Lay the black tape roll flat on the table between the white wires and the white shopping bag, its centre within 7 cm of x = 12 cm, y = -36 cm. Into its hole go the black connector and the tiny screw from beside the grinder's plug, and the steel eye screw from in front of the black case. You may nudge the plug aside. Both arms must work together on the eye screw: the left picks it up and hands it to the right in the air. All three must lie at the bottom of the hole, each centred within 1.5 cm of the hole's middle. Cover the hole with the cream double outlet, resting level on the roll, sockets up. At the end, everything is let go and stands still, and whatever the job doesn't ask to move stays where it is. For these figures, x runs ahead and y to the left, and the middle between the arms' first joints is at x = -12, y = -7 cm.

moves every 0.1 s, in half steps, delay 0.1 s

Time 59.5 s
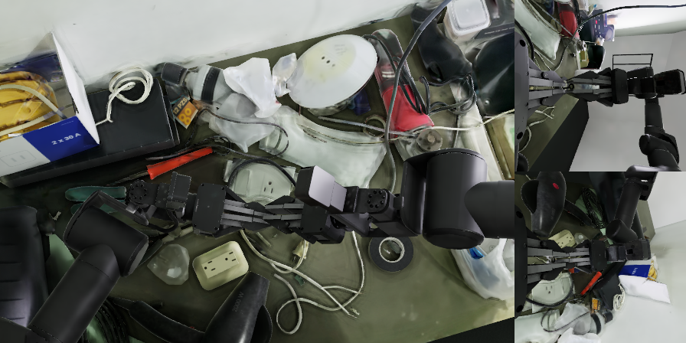C575 R505757302424564511522509597011e621682278 L506765301598508485485498401005e420740234

R498500500500500500494
R498500500500500500495
R498500500500500500495
R500500500500500500504
hold
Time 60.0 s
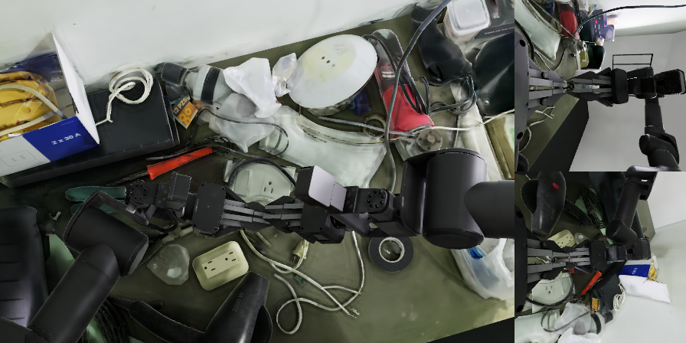C575 R505757302424564511522509597011e621682278 L506765301599508485485498401005e420740234

hold
hold
L500500500500500498514
L500500500500500498511
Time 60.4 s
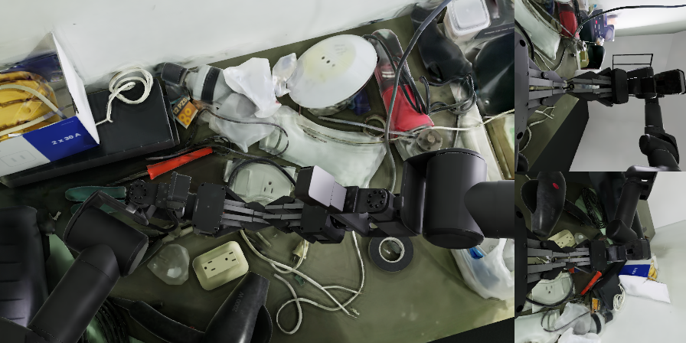C575 R505757302424564511522509597011e621682278 L506765301599507485485498401008e420740234

L498500500500500500507
hold
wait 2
L492502500
L485504502500496502500
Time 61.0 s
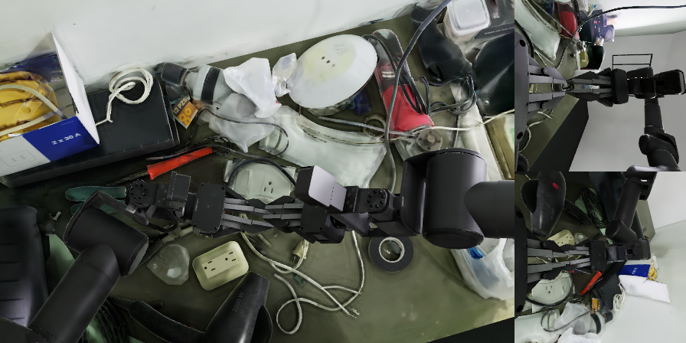C575 R505757302424564511522509597011e621682278 L506765301598507484484498401015e419740233

L466506504499490504500
L454506503499488506500
L446504495501488506500
L443498488501488506500
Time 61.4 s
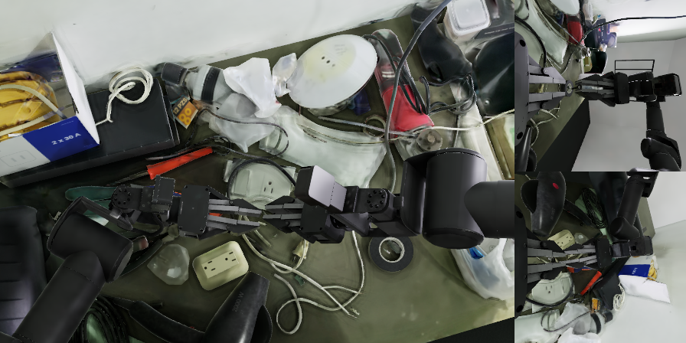C575 R505757302424564511522509597011e621682278 L497766301599511492492498400015e413738229

L439494481500488508500
L440490477498486508500
L440490475499486506500
L440492475501488506500e463480443
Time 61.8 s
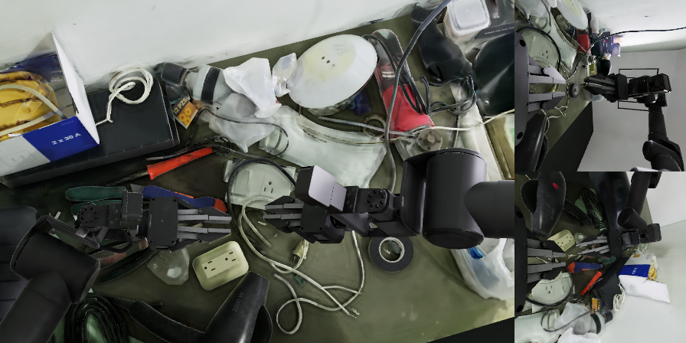C575 R505757302424564511522509597011e621682278 L484765297599516502502497400015e404733219

L440492477500488508500
L440490477498486508500
L440490475499486506500
L440492475501488506500
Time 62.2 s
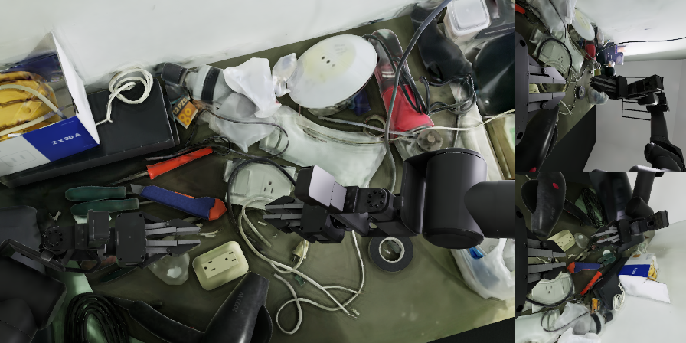C575 R505757302424564511522509597011e621682278 L472763293597521511512497401015e396727208

L440492475500488508500
L440490477500488508500
L442490477501488506500
L442490477501486506500
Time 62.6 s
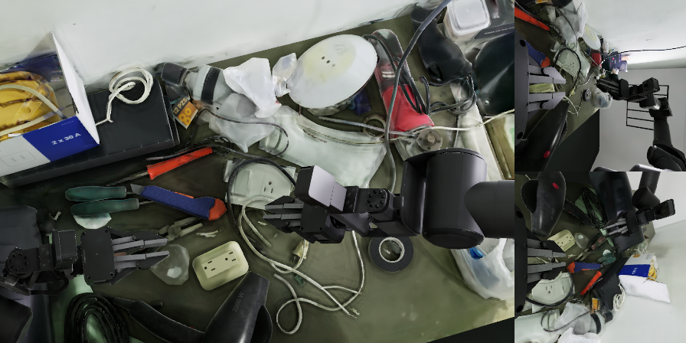C575 R505757302424564511522509597011e621682278 L459760288594526520521498402015e391718199

L446482478498486508500
L455478483499490506500
L470482488501494504500
L470478488501492504500
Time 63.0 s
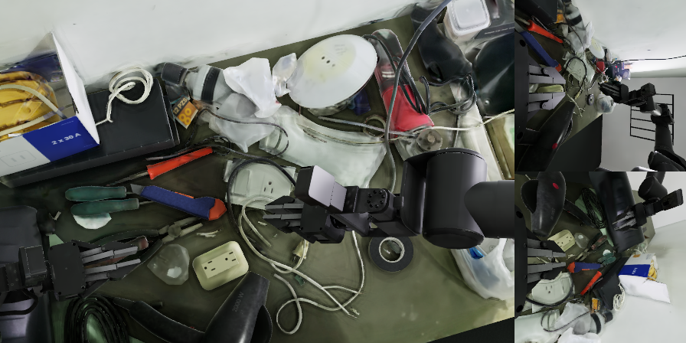C575 R505757302424564511522509597011e621682278 L450757284591530527529499404015e388709191

L462466487499488506500
L468472488499490506500
L480482491501494504500
L493492496
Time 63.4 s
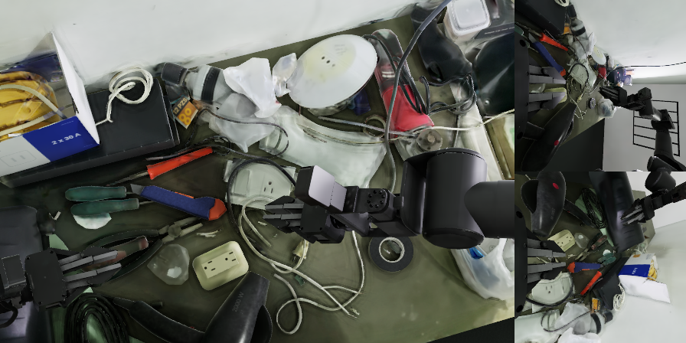C575 R505757302424564511522509597011e621682278 L443752282588534533535500406015e387703186

L498496500
hold
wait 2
R504510501499502496500e497500503
R521538505493508486500e489496510
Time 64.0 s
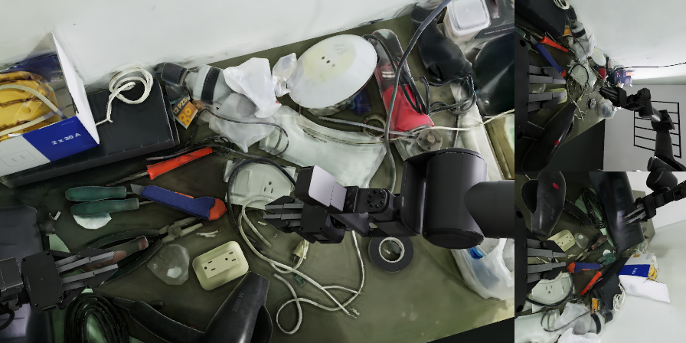C575 R505758302425565511522509597011e620681279 L443751282588534533535500406015e387702185

R545570509485516469500e477488517
R574596508480522454500e467484525
R597604501480522446500e460480527
R618600490478520439500e456478528
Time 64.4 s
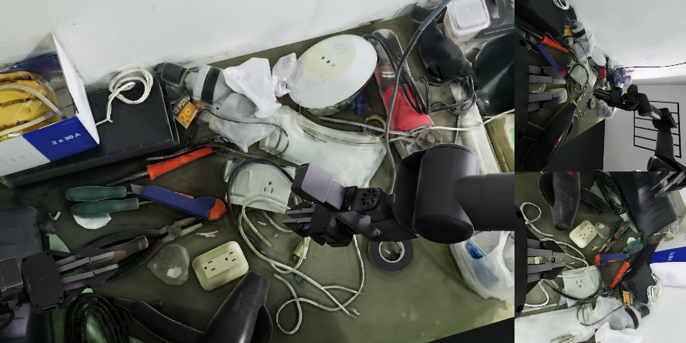C575 R520777302449586510540513591011e614679283 L443751282588534533535500406015e387702185

R630582481477518435500e452478527
R630558474481516436500e453478525
R622534473483512442500e453478521
R605516475485506451500e461480517
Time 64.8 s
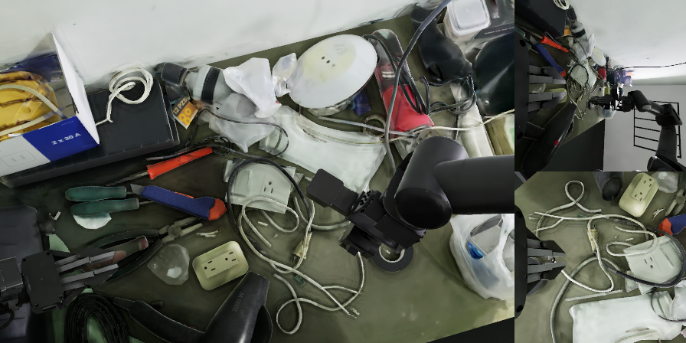C575 R547790296494600498555506584011e606675287 L443751282588534533535500406015e387702185

R580502485489504462500e468486513
R545496493493502478500e480492507
R516498502500500492500e491496502
R503498505
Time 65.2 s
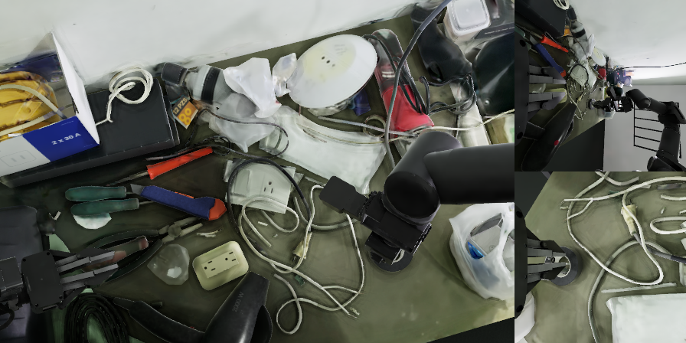C575 R558790293511599492556500583011e601673289 L443751282588534533535500406015e387702185

hold
hold
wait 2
R500502500
R500506500
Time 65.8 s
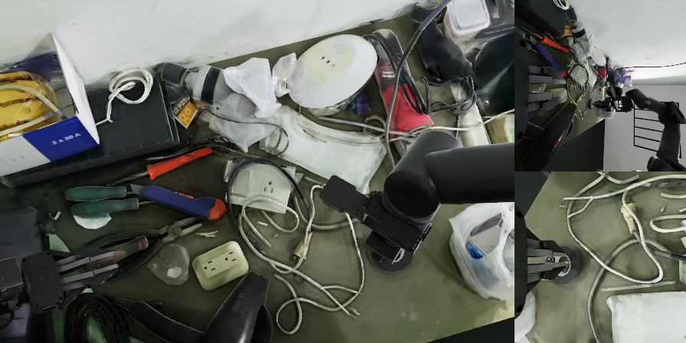C575 R558790293512599493556500583011e601673290 L443751282588534533535500406015e387702185

R500512500
R500516500
R498514500
R498514500
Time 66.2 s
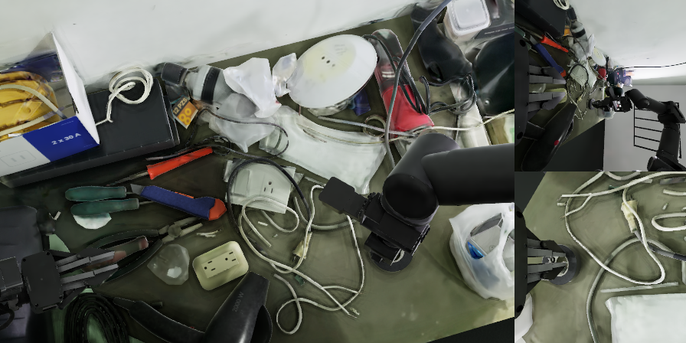C575 R558793293512599493556499583011e600674290 L443751282588534533535500406015e387702185

R500510502
R500506500
R500504500500502500514
R500502500500502500510
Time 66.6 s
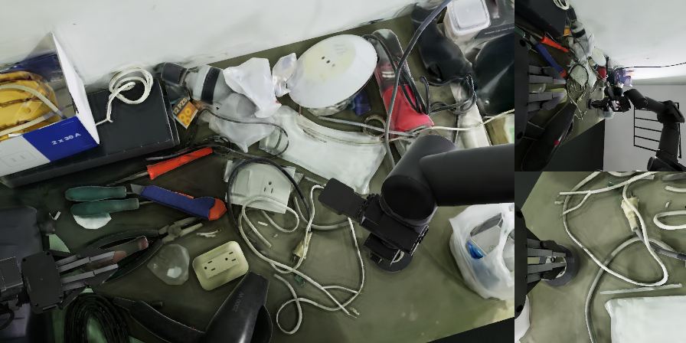C575 R558794293512599493556499583013e600675291 L443751282588534533535500406015e387702185

R500500500500502500506
R500500502
hold
hold
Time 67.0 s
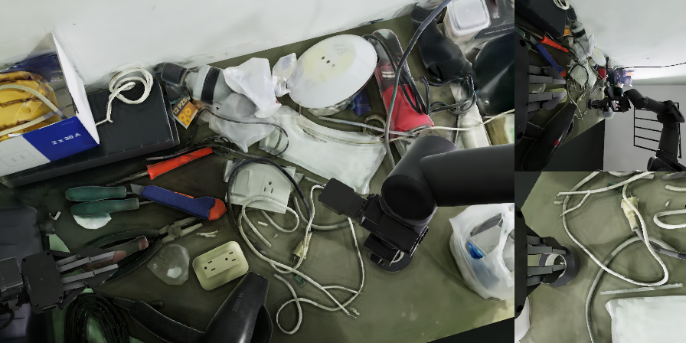C575 R558794293512599493557499582020e600675291 L443751282588534533535500406015e387702185

R498496500
R498492500
R498486501500508500520
R496482499500514500520
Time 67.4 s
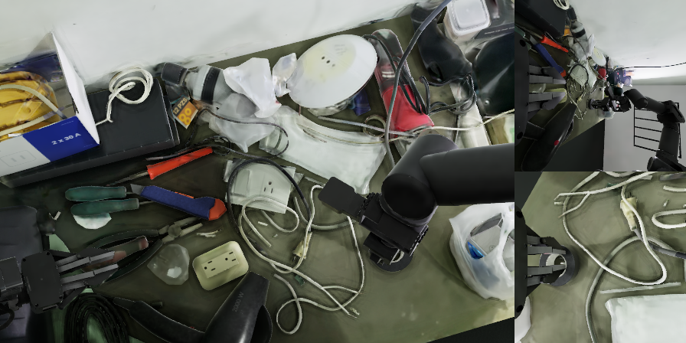C575 R557793293512599492559500581026e600674290 L443751282588534533535500406015e387702185

R494482501500520500532
R492482500500522500522
R493482502502522500533
R493482502502522500523
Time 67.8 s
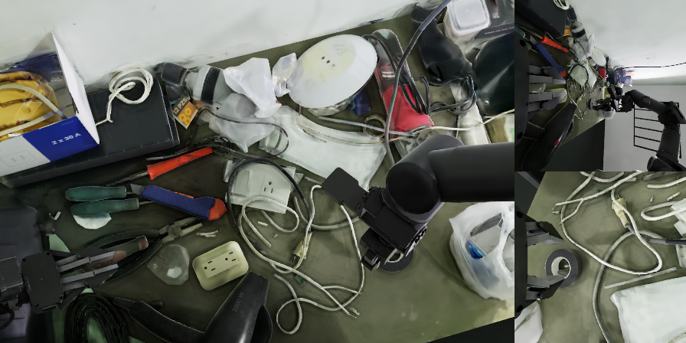C575 R556789293510599490571500570064e602673289 L443751282588534533535500406015e387702185

R492484498500524500533
R492484500500524500523
R496486501500518500523
R496490501500512500513
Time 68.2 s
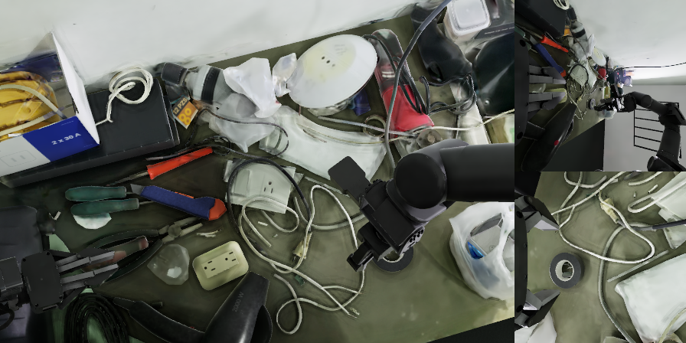C575 R554786293509599489582500558100e604671288 L443751282588534533535500406015e387702185

R498494500500506500507
hold
hold
hold
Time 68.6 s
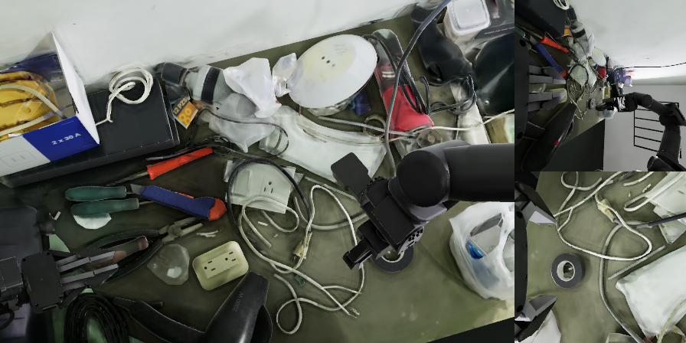C575 R554785293508599488583500556107e602672288 L443751282588534533535500406015e387702185

hold
R485502509504500499500e488502507
R442510533513500497500e454512526
R378518550519500498500e410530546
R317526541522500503500e374554553
R271528501517504508500e355576546
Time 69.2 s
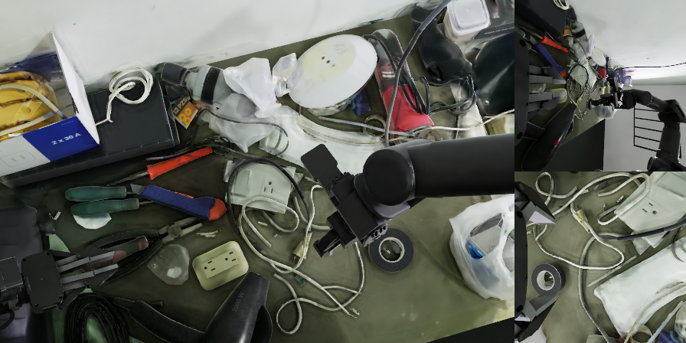C575 R532788302510600502584491553107e588678294 L443751282588534533535500406015e387702185

R253524449507508514500e348592530
R270514412496512516500e362596509
R318504401489512512500e390584493
R388498427490510508500e432554491
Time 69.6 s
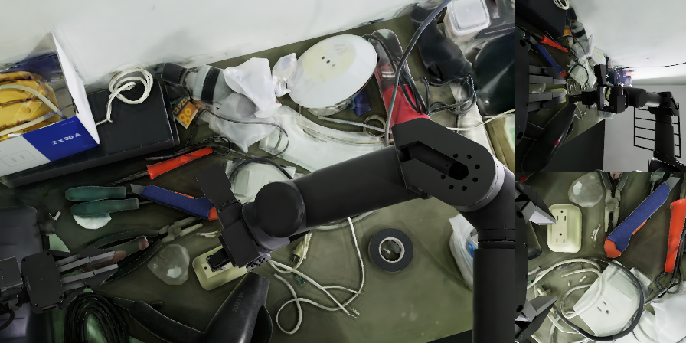C575 R488791289502600503589497546107e564692298 L443751282588534533535500406015e387702185

R455498466495504505500e474524496
R489500493
hold
hold
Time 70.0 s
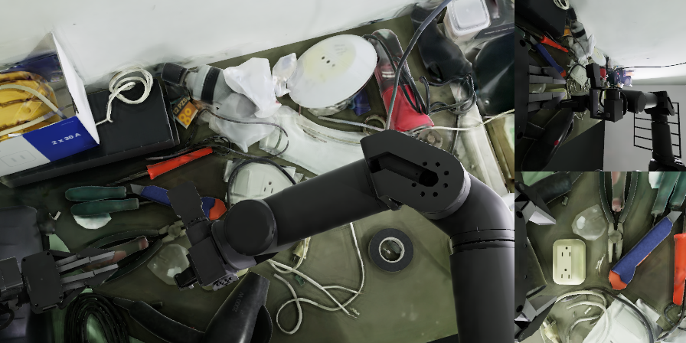C575 R482791285500600500590500544107e558698297 L443751282588534533535500406015e387702185

hold
R498504501
R500508502
R500516502500502500500e511540497
R500524502e514554495
R499528498
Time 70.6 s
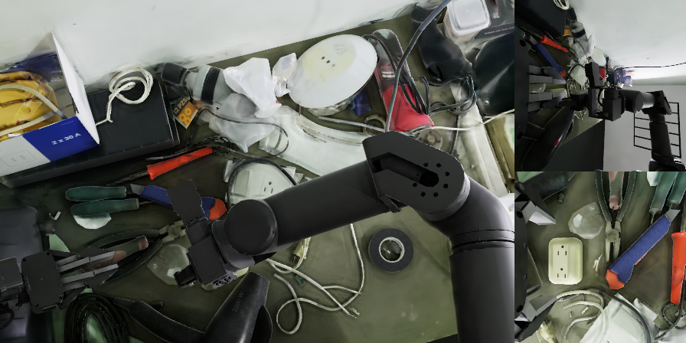C575 R482793286500600501590499544107e559701297 L443751282588534533535500406015e387702185

R498528500
R498528500
R501530496e504540491
R501526496e506542491
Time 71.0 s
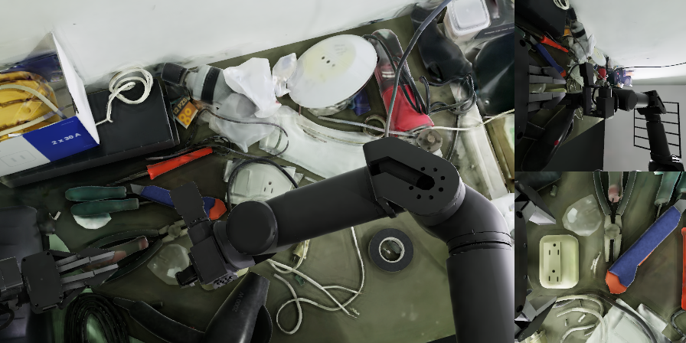C575 R482799286500600502590499544107e559707296 L443751282588534533535500406015e387702185

R499524494
R498516500
R498510500
R499506498498502500471
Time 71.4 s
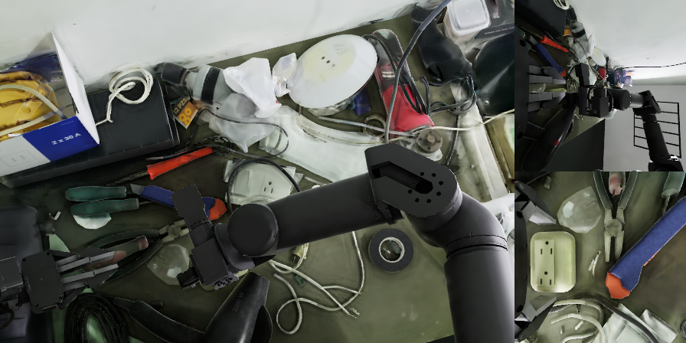C575 R482802286500600500590500543107e559712295 L443751282588534533535500406015e387702185

R499502498498502500471e503510497
R499500498500500500478
R500502498500500500488
R500500500500500500488
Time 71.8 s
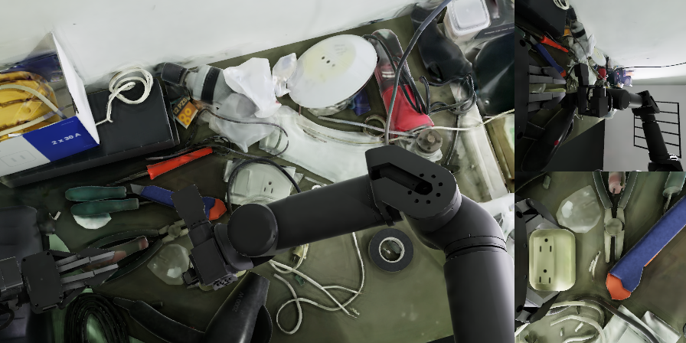C575 R482802286500600500590500543091e560713295 L443751282588534533535500406015e387702185

R500500500500500500488
R500496500
R500490500
R500480500
R498472501
R498470501
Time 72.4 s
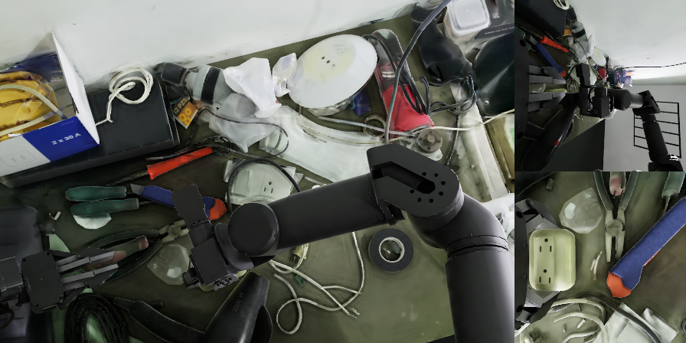C575 R482800285501600500590499543091e560711295 L443751282588534533535500406015e387702185

R498470501
R498472501
R498472501500498502490
R500470502500492502490
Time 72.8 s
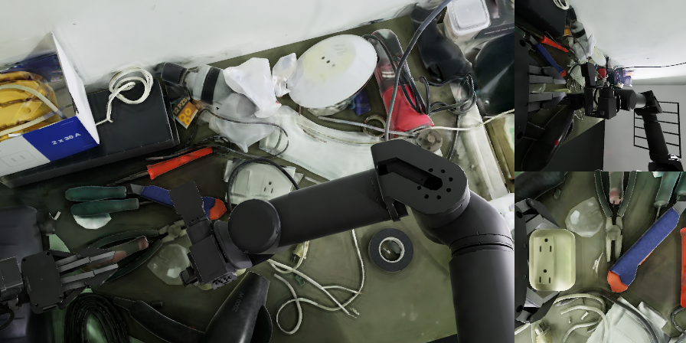C575 R482794285500600499590500543091e561709296 L443751282588534533535500406015e387702185

R500470502502486500490
R498470501502484500490
R498470501500484500490
R498470501500486500490
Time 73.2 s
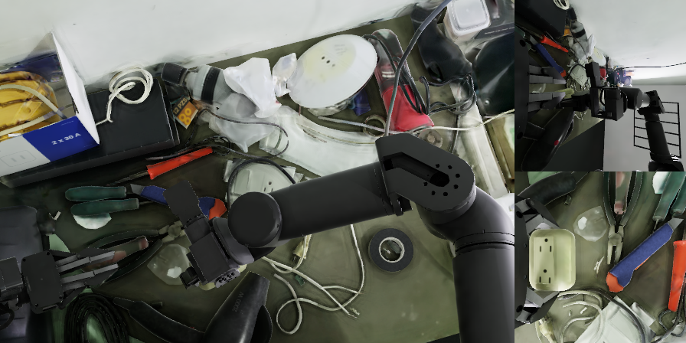C575 R482789285500600499585500553091e561705297 L443751282588534533535500406015e387702185

R497470505502486500490
R497472503502484500490
R497470503502484500490
R497476503500488500490
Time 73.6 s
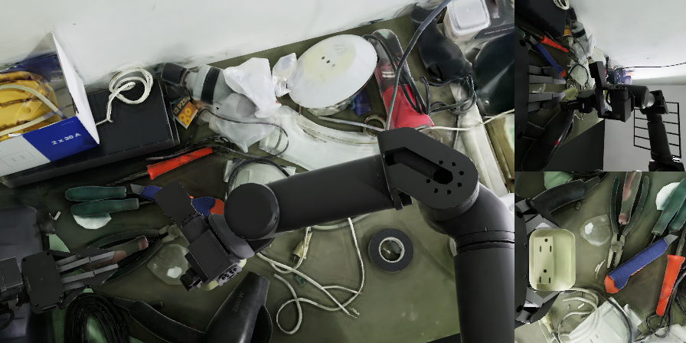C575 R483783285501600500578500562091e561701297 L443751282588534533535500406015e387702185

R495482503500492500490
R496490501
R496494501
hold
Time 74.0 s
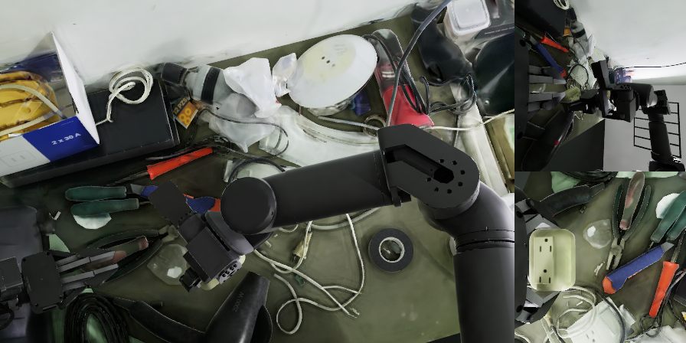C575 R482781286501600500576500565091e561700297 L443751282588534533535500406015e387702185

hold
R500498498499500504490e510506500
R510498494494498507490e529522499
R523500489487498511490e556542497
R539502491482500516490e583560490
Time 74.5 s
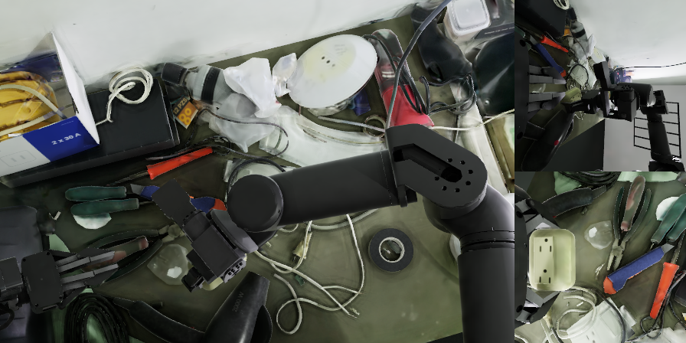C575 R484781285496600496575506566091e568705296 L443751282588534533535500406015e387702185

R562504501483502520490e606570479
R586510511487504519490e625574463
R613516520490506514490e633568446
R640526524498508510490e638554433
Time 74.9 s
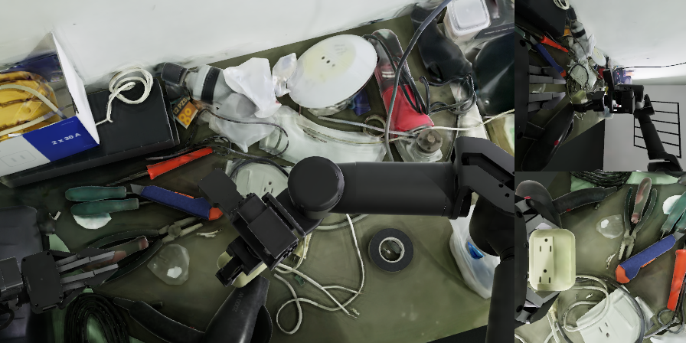C575 R501782287484598487574521564091e590716290 L443751282588534533535500406015e387702185

R662530528504508501490e637534421
R679530519508506492490e626514416
R681526516512502484490e613494417
R674518506511500480490e595478425
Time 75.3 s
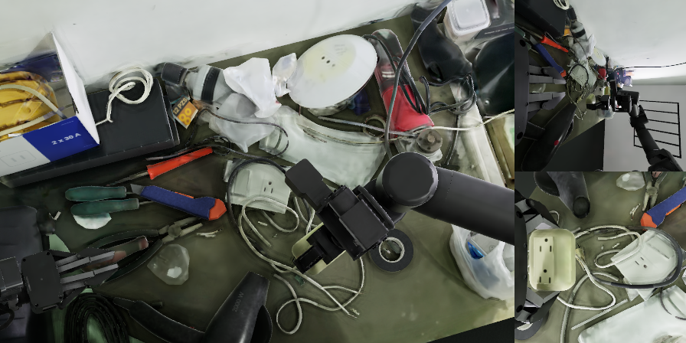C575 R537788293488599494577513563091e614720275 L443751282588534533535500406015e387702185

R652508503511498480490e575470438
R615502500508496483490e553472453
R568498498505498489490e530482472
R525500498e511494488
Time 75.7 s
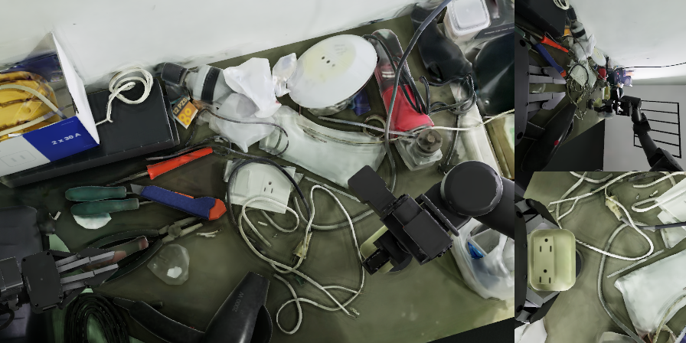C575 R561789293499600500576501564091e627716265 L443751282588534533535500406015e387702185

R506500499
hold
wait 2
R502502500
R502506500
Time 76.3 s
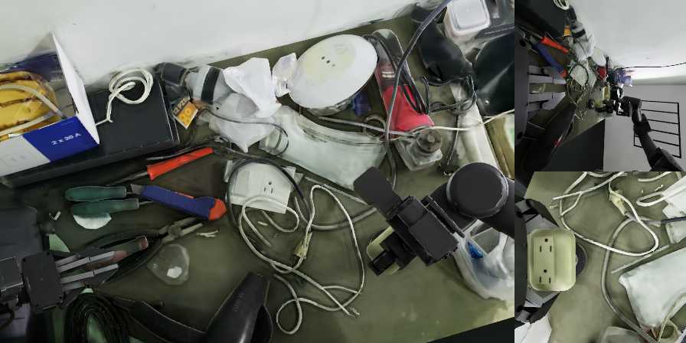C575 R562789293500600500576500565091e628716264 L443751282588534533535500406015e387702185

R502514499
R500520498
R500522498
R500522500
